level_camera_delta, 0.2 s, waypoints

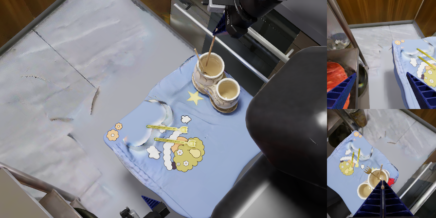R 146 1040 538, -54 84 -9, -1 9 100, 4. L -95 1142 54, -50 60 63, 77 -1 64, 103. Camera 1347, 0 96 29, 100 0 0

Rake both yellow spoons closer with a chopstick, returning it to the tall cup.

R499564495500500501496
